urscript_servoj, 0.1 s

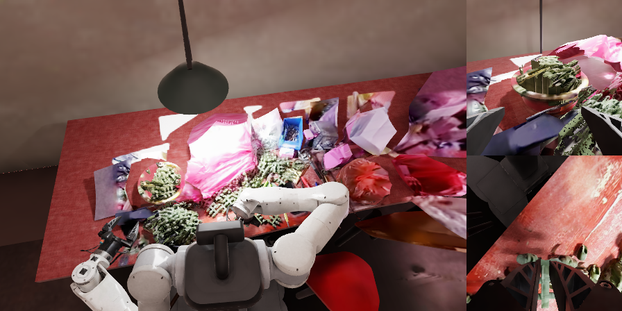R joints -15 -42 -15 -126 -17 30 73, 257 -103 57, 2 0 -100, 62 78 1, 8. L joints 125 -82 -149 -109 -19 8 -74, 257 404 154, 89 -38 -27, -40 -92 -1, 80. Camera -137 -22 1260, 53 -4 -85, -7 -100 0
servoj([-0.2540, -0.7342, -0.2534, -2.2071, -0.2994, 0.5218, 1.2687]) # right
rq_move(230) # right
servoj([2.1832, -1.4300, -2.6040, -1.9105, -0.3259, 0.1336, -1.2843]) # left
rq_move(0) # left

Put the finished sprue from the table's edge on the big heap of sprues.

servoj([-0.2170, -0.8238, -0.2049, -2.0772, -0.2779, 0.4761, 1.2823]) # right
rq_move(255) # right
